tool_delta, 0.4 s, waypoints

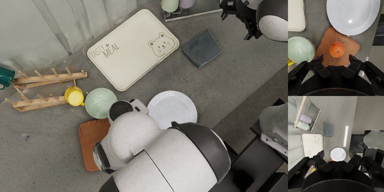R 278 744 429, -2 100 0, 69 1 -72, 85. L -66 1081 168, 0 100 0, 69 0 -72, 85. Camera 1208, 0 96 27, 100 0 0

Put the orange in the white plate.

L506503574
